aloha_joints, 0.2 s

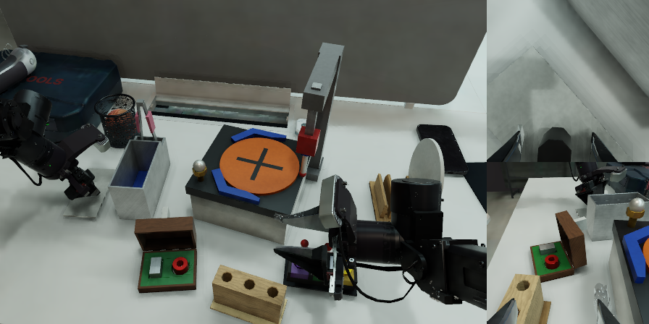R joints 14 95 46 13 -71 -36, 306 -67 136, 3 98 -20, 100 -3 1, 49. L joints 13 110 75 -35 19 45, 424 347 30, 35 -24 -90, -57 -82 -1, 46. Camera -26 -71 606, 70 15 -70, 20 -98 0
[0.228, 1.916, 1.302, -0.607, 0.336, 0.792, 0.53, 0.239, 1.652, 0.801, 0.229, -1.241, -0.632, 0.56]

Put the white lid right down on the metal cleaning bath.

[0.228, 1.921, 1.298, -0.599, 0.328, 0.777, 0.52, 0.239, 1.652, 0.801, 0.229, -1.241, -0.632, 0.57]
